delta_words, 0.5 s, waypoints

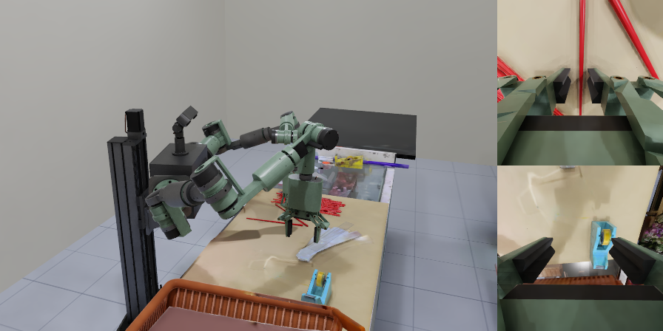R 161 653 1153, 0 100 0, 91 0 -41, 74. L 184 821 1665, 0 100 -1, -87 0 -50, 25. Base. Head 0 41. Camera 835, 0 34 94, 100 0 0

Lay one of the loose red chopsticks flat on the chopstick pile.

R right 0 tipaway 0 open 1 L right 2 up 1 away 1 tipaway 0 close 25 B500500500 E500500
